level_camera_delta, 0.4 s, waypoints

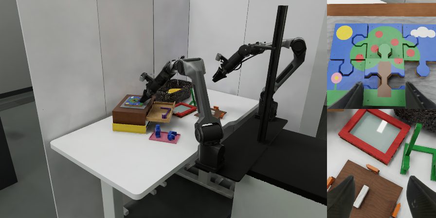R 290 424 1465, -65 74 13, 19 0 98, 51. L -106 500 1334, -64 76 11, 17 0 98, 38. Camera 636, 0 38 92, 100 -1 0

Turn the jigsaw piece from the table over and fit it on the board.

R500500500 L509483491497513498511
